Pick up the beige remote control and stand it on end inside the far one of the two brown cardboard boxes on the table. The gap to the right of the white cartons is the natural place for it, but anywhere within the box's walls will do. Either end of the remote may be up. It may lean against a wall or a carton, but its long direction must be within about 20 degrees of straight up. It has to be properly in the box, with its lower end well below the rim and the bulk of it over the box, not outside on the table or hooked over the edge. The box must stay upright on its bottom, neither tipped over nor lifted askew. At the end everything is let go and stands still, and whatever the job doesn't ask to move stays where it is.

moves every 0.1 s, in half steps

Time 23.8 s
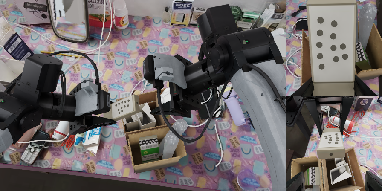C567 R506639311426567494492500600072 L485656308581557511511503401042

hold
hold
R486514497500498502492
R471524494502496504492
R465530491500496506495 L502498496
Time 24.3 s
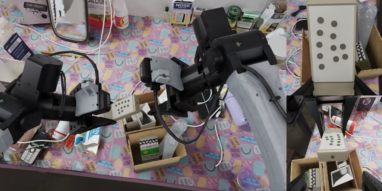C567 R504642310426567492490501600064 L485657308581557511511503401042

R469520494502498506500 L502498496
R476506500507500508495 L502496498
R480498499506502506500 L502496498
R482498495504502506500 L502496498
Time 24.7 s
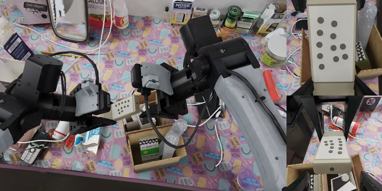C567 R500646310426566491489502599060 L485657308581557510511503401042

R483496493504502504500 L502496498
R485496493504502504500 L502496498
R487494493504502504500 L502496498
R487494493506502504500 L500496498
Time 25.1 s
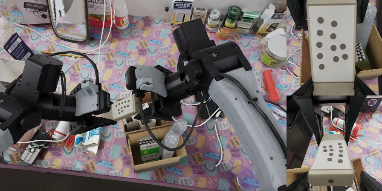C567 R497648310425566490489502599060 L485657308582557510511503401042

R492492495506502504500
R498488494506502504500
R502486496504502504500
R504486494
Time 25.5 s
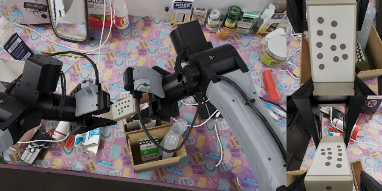C567 R496649310425565491489501599060 L485656308582556510510503401042

R504486494
R504486494
R504484494
R504486494
R504486494
R504484494
R504484494
R504486494
R504486494
R504486494
R504486494
R504486494
R504486494
R502488496
R500494498
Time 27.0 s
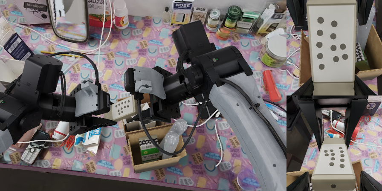C567 R496647309424565492489499599060 L485656307582556510510502401042

hold
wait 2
R498500500
R496496500
R496496500500500500492
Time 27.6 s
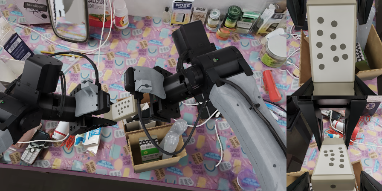C567 R496647309424565492490500599058 L485656307582556510510502401042

R496496500502500500492
R496496500502500500495
R496496500
R496496498
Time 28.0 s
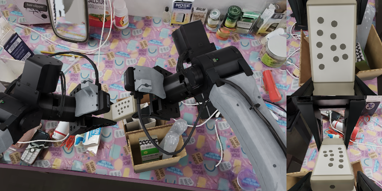C567 R496647309424565493490500600051 L485656307582556510510502401042

R496496498
R498496498502498500460
R498496498502498500460
R498496500502498500460
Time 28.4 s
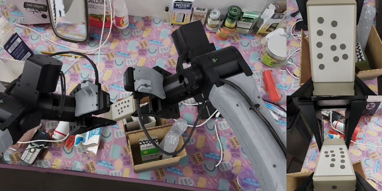C567 R496647309424565492490500600042 L485656308582556510511502401042

R498496500502500500460
R498496500502500500460
R498496500
R498496500
R498496500
R498496500
R498496500
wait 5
L500500500502500500533
L500500500500500500533
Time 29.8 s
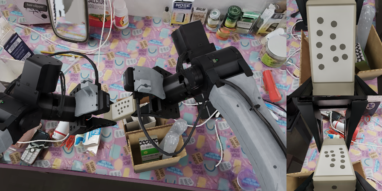C567 R496646308424565492490500600041 L485656307582556510510503401058

L500502500500500500530
L500502502
R504500504
R504498504 L500502502
R502500504 L498504504
R510498505505498492490 L476500502
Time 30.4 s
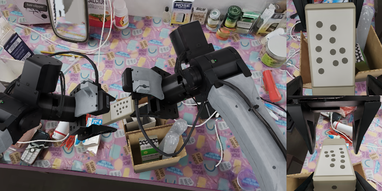C567 R495646308424565492490500599041 L485656307582556509509503400074

R517498507509496483490 L452498500
R523500508514494473490 L427496495500498502506
R529512506513492465490 L415494488498500502506
R528526502509492463490 L424498481
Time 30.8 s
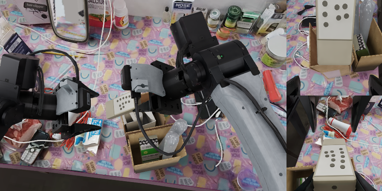C567 R497641309429570498489491599041 L476654309582555513512505401079

R534534503509492455490 L430500475494504502500
R539540507508492449490 L436504471494506502500
R543540511512490445490 L444504474494506500500
R547540511512490443490 L456504475494506500500
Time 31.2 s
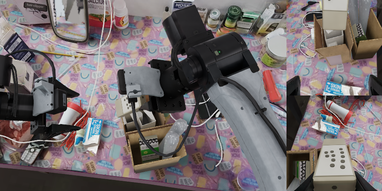C567 R501640310444583504483484597041 L464652308582556515512508401079

R551538508514490441490 L472508476490506501505
R553538510514490439490 L482510479488504501505
R555538512514492439490 L491512485488504499500
R553536514514492439490 L495512488488502499500
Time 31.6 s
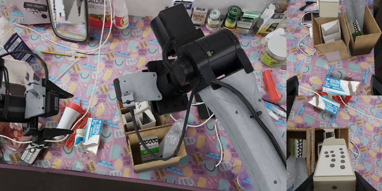C567 R506641311465593512475478594041 L461652306582556513510508401084

R545536513506494451490 L497512490488500499500
R537542513501496458490 L497510492490498499500
R531546514497498464490 L498508494490498499500
R525550512498498466490 L496510494488498501500
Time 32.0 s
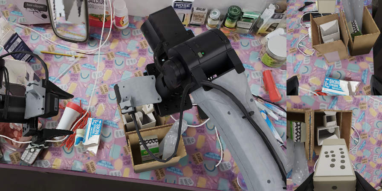C567 R509642312479596516470478593041 L461652306582555512509508401084

R519544511496498472490 L496510494488498501500
R519542511496498474490 L496510494488496501500
R519544511494500474490 L496510496488496501500
R519544509494500474490 L496512496488496501500
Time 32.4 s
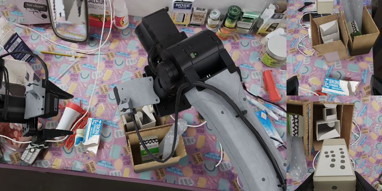C567 R510644313486597518469478592041 L461652306582555512508509401084

R515544507492500477490 L496512496488496501500
R514538505493500480490 L496512496488496501500
R514536505493500482490 L496512496488496501500
R514534505493500484490 L496512496488496501500
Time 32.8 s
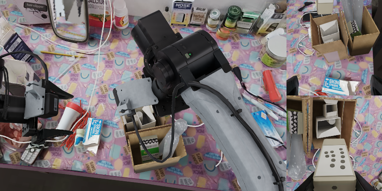C567 R511645313489598519468479592041 L461652306582555512509508401084

R512534503491500487490 L498512496488496501500
R510534503491500487490 L498510496490498501500
R510534503491500487490 L498508496492498501500
R510534503491500487490 L498506496494498500500
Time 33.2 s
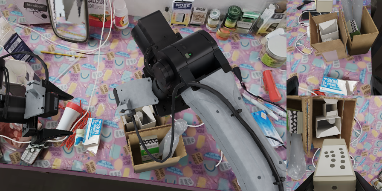C567 R511645313489598519468479592041 L461653306582556511509506401084

R510534503491500487490 L500504496
R510534503491500487490 L500504496
R510530501491500489490 L500504496
R508520499495500492490 L500504496
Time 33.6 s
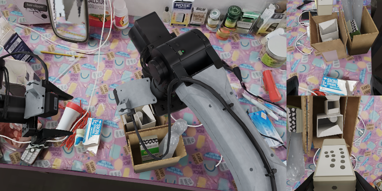C567 R511648314493598516467482593041 L461653306582556511509506401084

R506508498 L500504496
R506502498 L500504496
L500504496
L500504496
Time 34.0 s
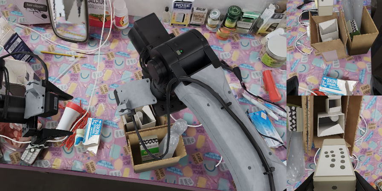C567 R512649314494599516467483593041 L461653306582556511510505401084

L500504498
L500504498
L500504498
L500504498
L500504498
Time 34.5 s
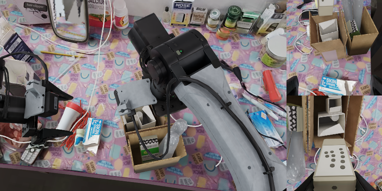C567 R512649314495599516467483593041 L461653305582556511510504401084

L500504498
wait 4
R500504500498500498490
R502508502
R502510502
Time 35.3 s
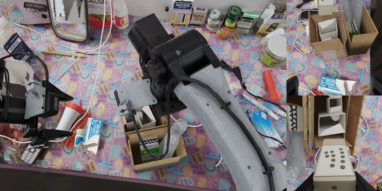C567 R512650314495599515467484593041 L461653305582556510510504401084

R500516504
R498518504498500496490
R498518506
R497520508498500498490
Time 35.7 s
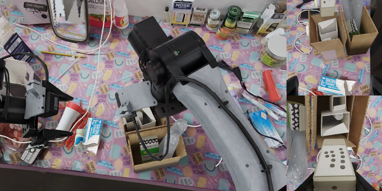C567 R513652313497599513467486593041 L461653305582556510510504401084

R497524508
R495524508
R495528508496500498490
R495526508
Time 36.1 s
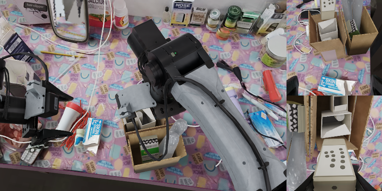C567 R513654314497599513467487593041 L461653305582556510510504401084

R495526510
R495530508
R495530508496500498490
R493528511
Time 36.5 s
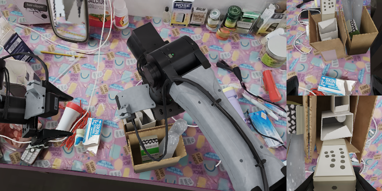C567 R512657314498599512467488594041 L460653305582556510510504401084

R495528510496500498490
R495528508
R495530508
R495534508494500496490
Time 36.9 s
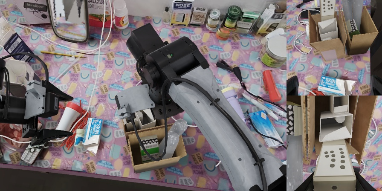C567 R512658314498599512467488594041 L460653305582556510510504401084

R495538508494500496490
R495538508494500496490
R495538508494500496490
R495538508494500496490
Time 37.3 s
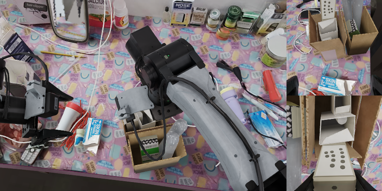C567 R512661315499599510467490594041 L460653305582556510510504401084

R495538508494500496490
R495538508494500496490
R495538508494500496490
R495538508494500496490
